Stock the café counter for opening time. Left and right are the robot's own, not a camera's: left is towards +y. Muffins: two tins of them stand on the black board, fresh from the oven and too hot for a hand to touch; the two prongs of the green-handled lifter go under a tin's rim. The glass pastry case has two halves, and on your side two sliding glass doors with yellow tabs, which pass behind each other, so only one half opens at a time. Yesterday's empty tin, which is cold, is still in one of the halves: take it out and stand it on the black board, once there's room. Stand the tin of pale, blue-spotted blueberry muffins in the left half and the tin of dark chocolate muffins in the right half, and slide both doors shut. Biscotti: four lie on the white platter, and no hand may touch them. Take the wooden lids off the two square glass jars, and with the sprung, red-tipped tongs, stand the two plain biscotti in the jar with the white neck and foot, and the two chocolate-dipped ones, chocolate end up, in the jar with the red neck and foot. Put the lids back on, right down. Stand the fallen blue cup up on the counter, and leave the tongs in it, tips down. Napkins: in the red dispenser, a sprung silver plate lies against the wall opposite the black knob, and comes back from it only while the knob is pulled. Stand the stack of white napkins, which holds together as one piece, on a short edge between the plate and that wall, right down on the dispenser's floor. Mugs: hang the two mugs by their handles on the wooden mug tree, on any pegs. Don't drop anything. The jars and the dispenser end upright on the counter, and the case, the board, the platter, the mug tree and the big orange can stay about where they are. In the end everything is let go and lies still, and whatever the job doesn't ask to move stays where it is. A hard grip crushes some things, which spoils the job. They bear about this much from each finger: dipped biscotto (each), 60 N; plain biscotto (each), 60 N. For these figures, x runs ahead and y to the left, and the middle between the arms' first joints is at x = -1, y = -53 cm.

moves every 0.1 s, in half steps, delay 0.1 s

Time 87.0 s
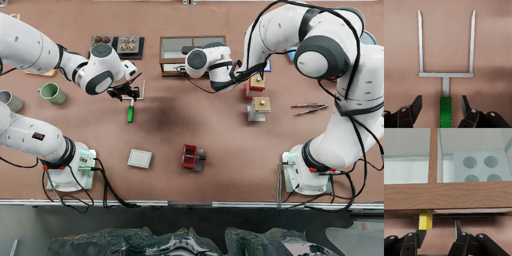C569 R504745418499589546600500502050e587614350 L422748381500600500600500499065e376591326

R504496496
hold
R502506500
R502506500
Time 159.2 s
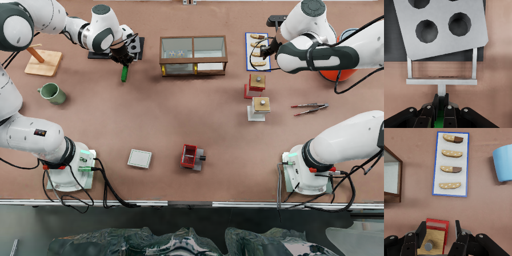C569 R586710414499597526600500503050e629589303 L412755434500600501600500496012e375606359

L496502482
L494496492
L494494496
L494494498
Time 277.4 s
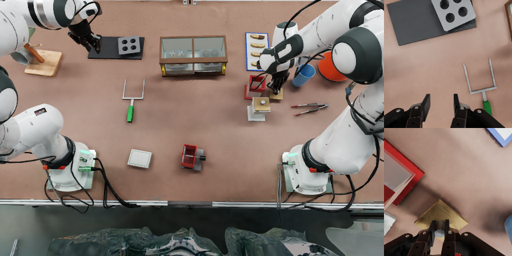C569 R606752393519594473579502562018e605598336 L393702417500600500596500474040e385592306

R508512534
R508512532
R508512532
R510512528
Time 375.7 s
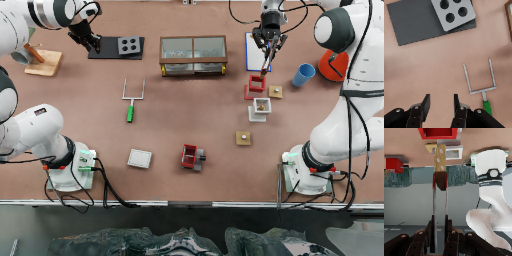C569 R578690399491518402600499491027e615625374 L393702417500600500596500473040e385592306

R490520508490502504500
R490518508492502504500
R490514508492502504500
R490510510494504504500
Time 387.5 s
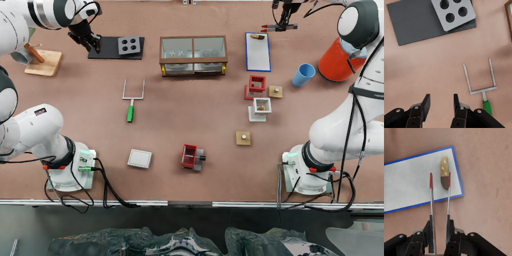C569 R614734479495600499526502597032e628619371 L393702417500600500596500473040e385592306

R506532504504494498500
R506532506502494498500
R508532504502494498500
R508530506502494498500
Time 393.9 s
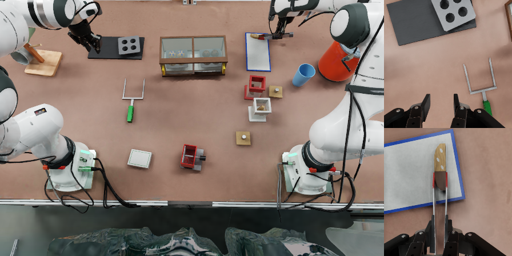C569 R616750481496600501522500598027e629626376 L393702417500600500596500473040e385592306

R498442494
R490420476490510500500
R479400456482520502500
R467402438474530502500
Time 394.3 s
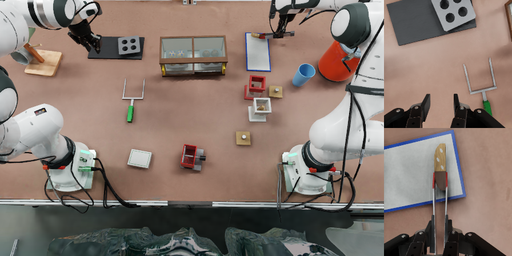C569 R616746479497600497525503597027e628625375 L393702417500600500596500473040e385592306

R457410429470534502500
R451424423466538502500
R449434423466538502500
R449440425466540500500
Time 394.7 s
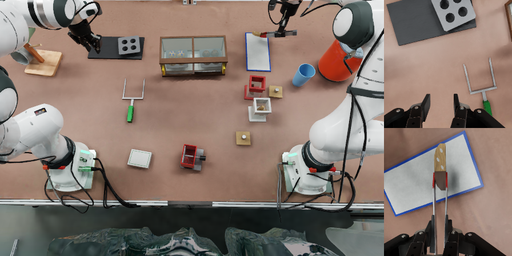C569 R612734468498598481541518589027e626621372 L393702417500600500596500473040e385592306

R449440427466538500500
R449438427466538498500
R447436429466538496500
R447436429466538494500
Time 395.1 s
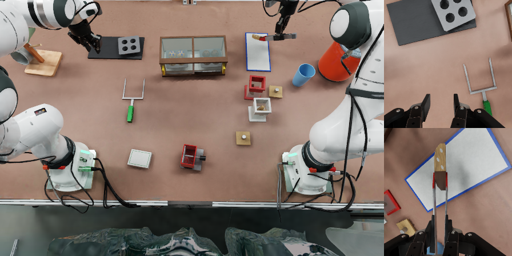C569 R607727456498593463559531574027e624620372 L393702417500600500596500473040e385592306

R445438431466536494500
R445440431466536494500
R445442431466536492500
R445444433466534490500
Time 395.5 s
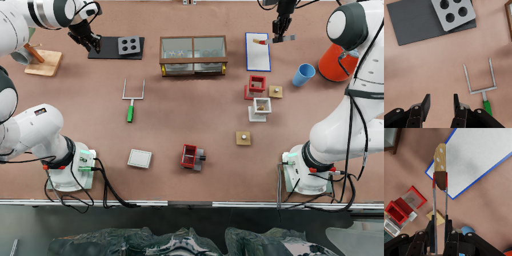C569 R602719444497584446574538555027e622620372 L393702417500600500596500473040e385592306

R445446433464534490500
R443448435464532488500
R443450435464532488500
R443452437464530486500
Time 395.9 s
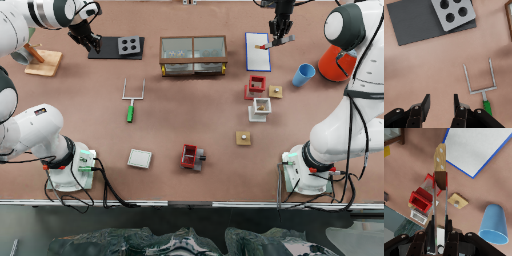C569 R597710432495573432586537534027e620621372 L393702417500600500596500473040e385592306

R443452437464528484500
R443452437462528482500
R441450437462526482500
R443450437462526482500
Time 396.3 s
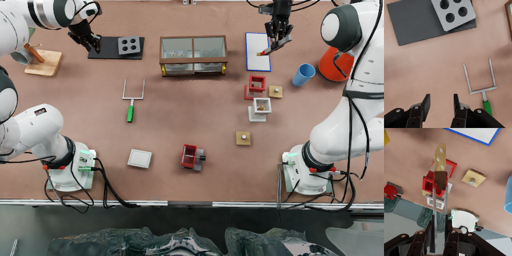C569 R592703421494559420595529515027e618621372 L393702417500600500596500473040e385592306

R443450437462524480500
R445450435462524480500
R445450433462522478500
R449456437466518482500
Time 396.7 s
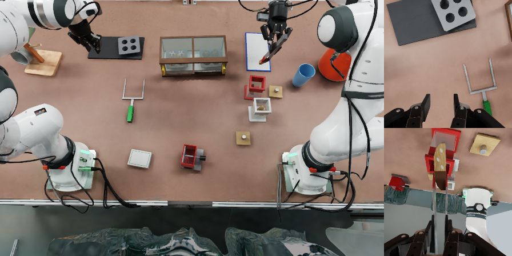C569 R585694410493541409599513498027e616622372 L393702417500600500596500473040e385592306

R455464443470516486500
R459470452476514490500
R466474460480514494500
R472478472486512500500
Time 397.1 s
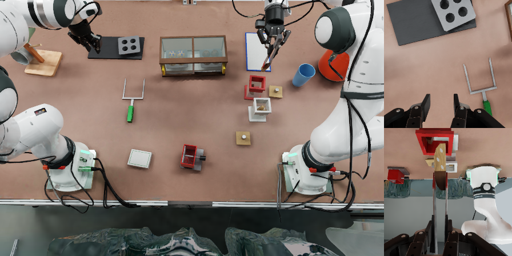C569 R582690403493530405600500493027e614622372 L393702417500600500596500473040e385592306

R476490480492510504500
R478498484494508506500
R476504486496508508500
R476510488496508508500
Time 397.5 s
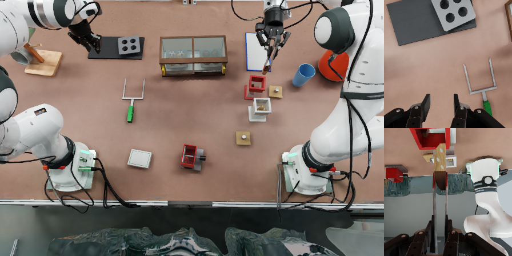C569 R581690401493527404600497492027e614622372 L393702417500600500596500473040e385592306

R474514490496508508500
R474518492498508508500
R474516494498508508500
R474510496500508508500
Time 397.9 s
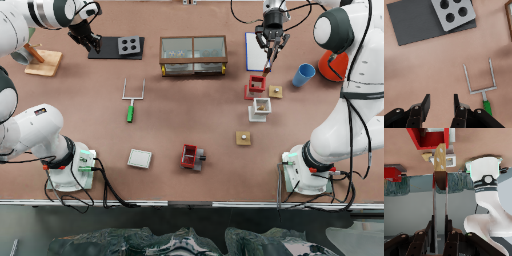C569 R581692399493525403600496492027e614623372 L393702417500600500596500473040e385592306

R476506498500508510500
R476502500500508510500
R476502500500508510500
R476502500500508510500
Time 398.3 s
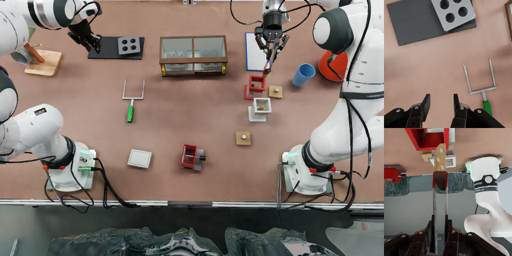C569 R581693399493525403600496491027e613623372 L393702417500600500596500473040e385592306

R480502500500508508500
R488502498500506506500
R494500498
hold
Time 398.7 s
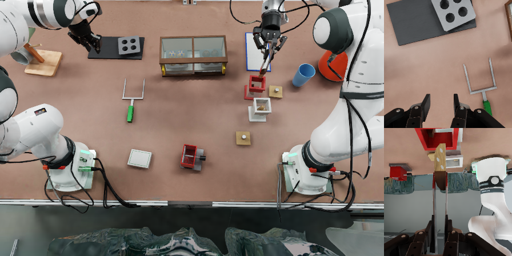C569 R578693399489524404599499488027e614623372 L393702417500600500596500473040e385592306

hold
R502496500
R502496500
R502496500
R502496500
R502496500
R502496500
R502496498
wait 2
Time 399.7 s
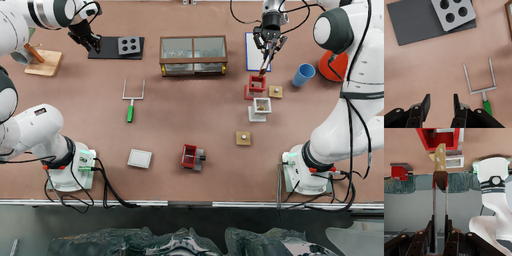C569 R578693399488524404599500488027e614623372 L393702417500600500596500473040e385592306

hold
hold
hold
hold
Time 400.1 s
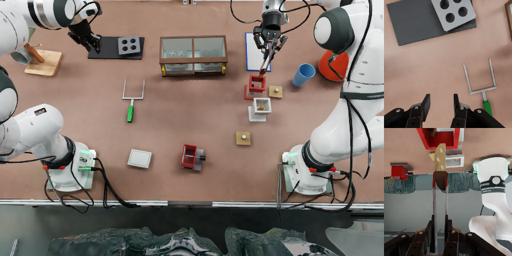C569 R578693399488524404599500488027e614622372 L393702417500600500596500473040e385592306

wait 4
R500508500
R498516496
R498524494
R500528492500496500500
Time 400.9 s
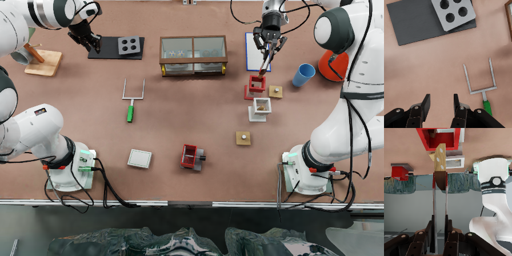C569 R578694399488525404599500487027e614622372 L393702417500600500596500473040e385592306

R500530492
R502530494
R504524496
R504518498
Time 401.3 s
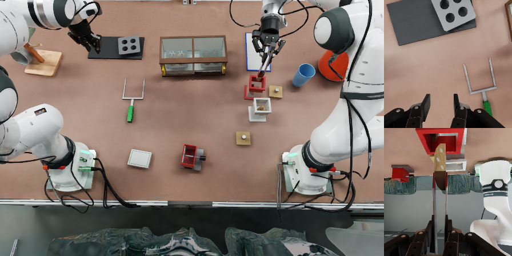C569 R577697398487525404599501487027e614622372 L393702417500600500596500473040e385592306

R506514500
R506512502500494498500
R506512502500494498500
R506510504500494498500
R506510504
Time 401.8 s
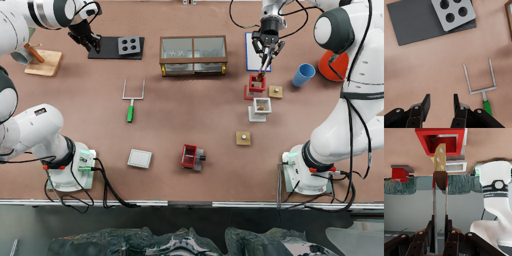C569 R577698397487525404599501487027e614622372 L393702417500600500596500473040e385592306

R504510504
R502508504
R500506506
R500522508
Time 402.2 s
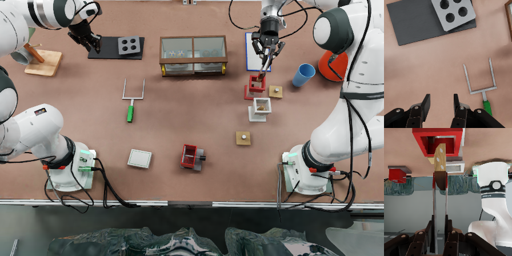C569 R578698397489525404599500489027e613623372 L393702417500600500596500473040e385592306

R500536508
R500550508
R500558506
R500558506
